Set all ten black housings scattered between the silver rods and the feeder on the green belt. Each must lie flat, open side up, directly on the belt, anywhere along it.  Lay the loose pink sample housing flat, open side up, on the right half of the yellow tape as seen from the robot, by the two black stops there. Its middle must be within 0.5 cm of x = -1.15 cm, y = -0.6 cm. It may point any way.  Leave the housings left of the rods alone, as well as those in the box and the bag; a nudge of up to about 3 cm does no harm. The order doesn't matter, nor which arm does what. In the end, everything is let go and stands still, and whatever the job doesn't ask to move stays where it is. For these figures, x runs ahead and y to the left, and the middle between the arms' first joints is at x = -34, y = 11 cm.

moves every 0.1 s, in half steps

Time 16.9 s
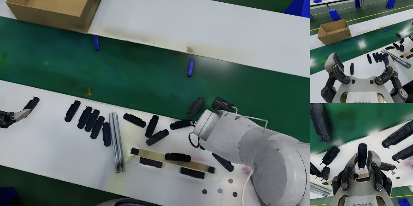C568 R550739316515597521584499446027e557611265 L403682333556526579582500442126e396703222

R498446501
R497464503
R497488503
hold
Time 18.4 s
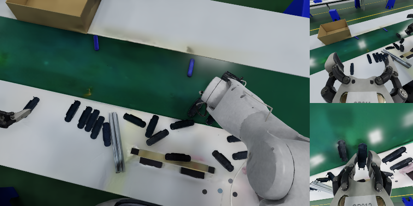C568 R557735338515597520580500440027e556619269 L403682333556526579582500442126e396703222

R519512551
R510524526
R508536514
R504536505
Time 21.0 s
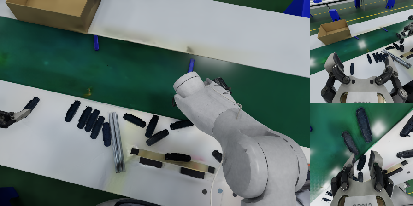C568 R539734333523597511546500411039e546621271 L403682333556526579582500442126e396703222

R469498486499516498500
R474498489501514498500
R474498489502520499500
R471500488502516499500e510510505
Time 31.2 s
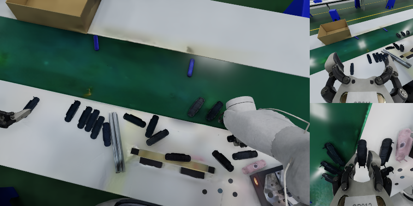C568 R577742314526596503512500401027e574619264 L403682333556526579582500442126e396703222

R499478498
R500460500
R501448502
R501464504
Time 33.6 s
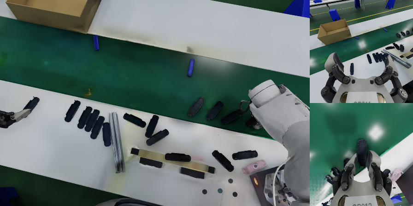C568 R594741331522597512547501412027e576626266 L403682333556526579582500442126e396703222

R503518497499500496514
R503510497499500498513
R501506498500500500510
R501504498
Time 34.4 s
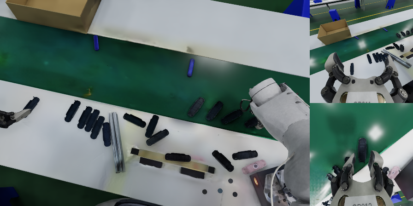C568 R594736331523597512547500412039e575623265 L403682333556526579582500442126e396703222

R504462499e488472493
R503490497e488490501
R502504493
R501502496
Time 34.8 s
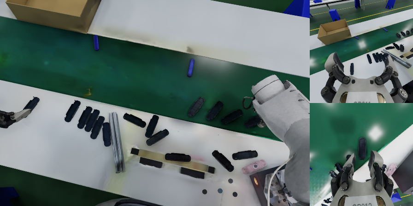C568 R594733331523597513547500412039e574620264 L403682333556526579582500442126e396703222

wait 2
R489502476501506496500
R478502454502514493500
R465502437502516491500
R462500434504518491500
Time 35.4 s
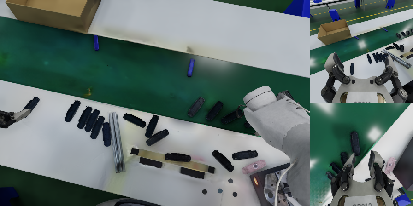C568 R590733322530595512536500407039e573615262 L403682333556526579582500442126e396703222

R462500440502516491500
R466498439502516491500
R466500441504516491500
R473500452502510491500
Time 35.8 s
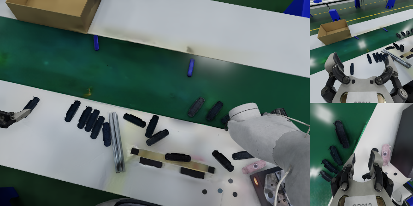C568 R584733310538592510524500403039e568609260 L403682333556526579582500442126e396703222

R476500461500508494500
R480500468500508494500
R481500472501508496500
R489500484
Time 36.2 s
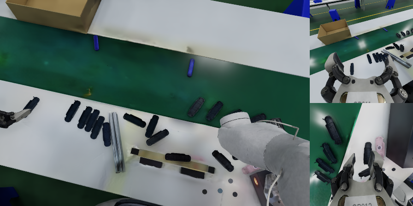C568 R581733304542591508518500402039e565607260 L403682333556526579582500442126e396703222

R492498488499502498500
R490498486499504496500
R488500487
R490500488501502498500e516504497
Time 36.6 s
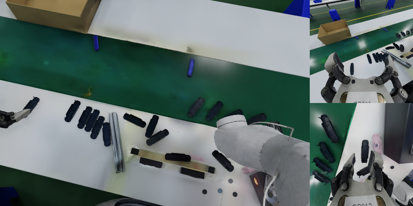C568 R580733301544589506515500401039e564607260 L403682333556526579582500442126e396703222

R496500493e524506495
R490504493
R491502490500502500500
R490502486499504498500
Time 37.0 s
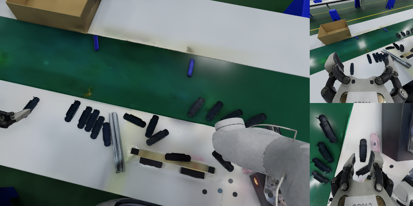C568 R578733299545589506513500401039e566607260 L403682333556526579582500442126e396703222

R493500492e516506497
R495500497e520506496
R495502497
R496502499
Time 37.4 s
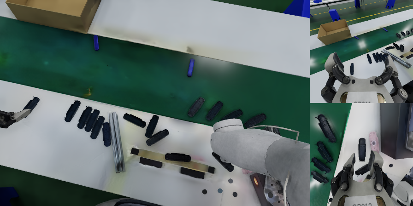C568 R578733299546589506512500401039e568608260 L403682333556526579582500442126e396703222

hold
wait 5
R500516500
R500534500
R501538498
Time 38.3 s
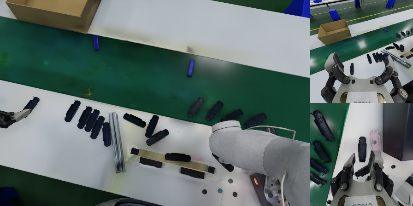C568 R577737299545589506513500401039e569611261 L403682333556526579582500442126e396703222

R504534499e522534512
R502524499e527528507
R498518499
R498508501501502502473
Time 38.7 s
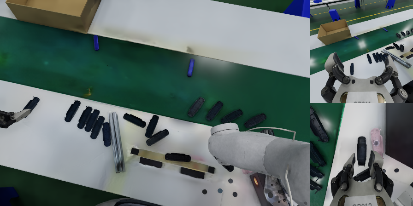C568 R578742298545589505513500401034e571616263 L403682333556526579582500442126e396703222

R501502502501502502473
R500500500500500500484
R498500501500500500486
R498500501500500500486
R500500500500500500486
R500488500
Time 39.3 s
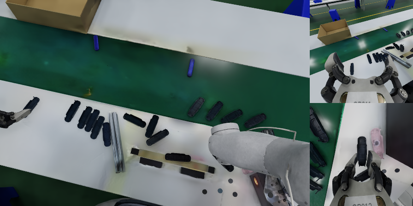C568 R578741298545589505512500401027e572615263 L403682333556526579582500442126e396703222

R500478500
R498460501
R500448500e523472470
R501464504e523484479
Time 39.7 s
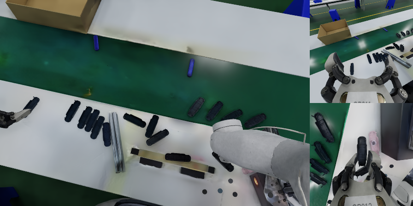C568 R578734298545589505512499401027e573611259 L403682333556526579582500442126e396703222

R499488502
hold
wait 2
R506500527500484500490
R514500554500470500490
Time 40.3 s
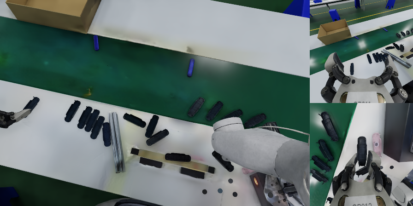C568 R578733302545589509521499402027e575612259 L403682333556526579582500442126e396703222

R519500565502468499490
R520502567500466500490
R521502565500466500490
R523502564500466500490
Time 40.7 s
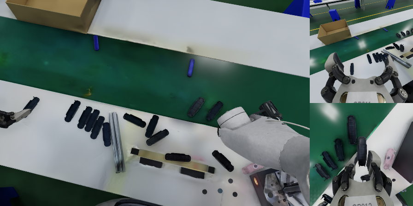C568 R582733317540589522547500412027e577614259 L403682333556526579582500442126e396703222

R522504562500466500490
R523502564500466500490
R523502564500466500490
R524502568500468500490
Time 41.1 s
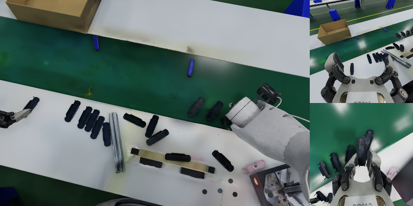C568 R585733331532589532569500428027e578618260 L403682333556526579582500442126e396703222

R523502566500466500490
R524502568499466498490
R525506566499466498490
R523510566501464498490
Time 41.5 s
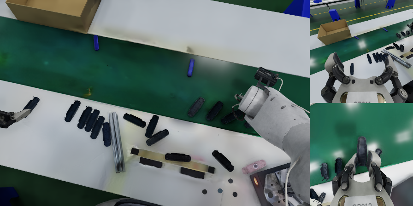C568 R589734345523589539586500449027e576622264 L403682333556526579582500442126e396703222

R521526544499478498490
R516542525499490498490
R507542508
R502534501
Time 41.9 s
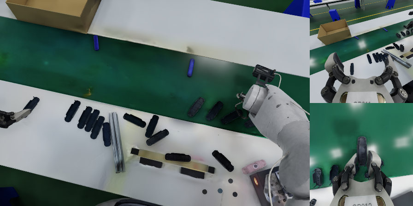C568 R591740350520589541590500456027e576629267 L403682333556526579582500442126e396703222

R501520502500500500514
R500510500500500500513
R502502499500500500510
hold
